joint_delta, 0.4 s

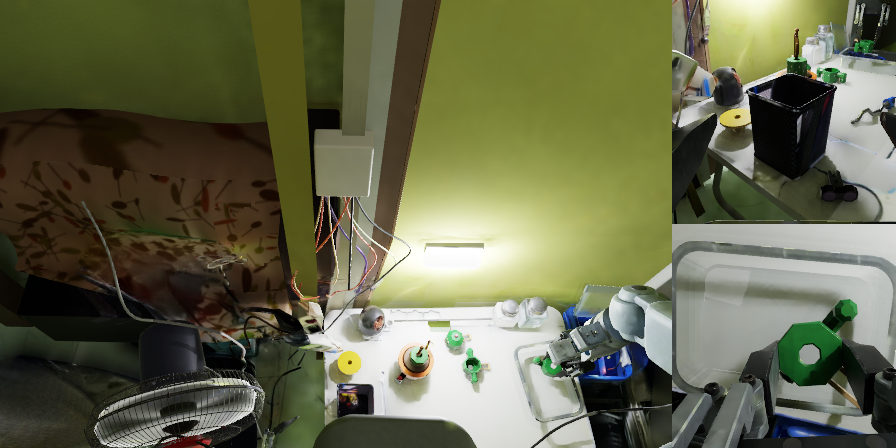R joints -117 -32 36 89 26 21 -42, 358 -432 63, -7 21 -97, 94 33 0, 40. L joints 126 -65 -35 -116 -15 -34 37, 188 96 128, 67 -74 -9, -74 -67 0, 100. Camera 15 54 1300, 49 1 -87, 2 -100 0

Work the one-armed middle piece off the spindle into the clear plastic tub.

R448492518473494510526460 L500500500500500500500501
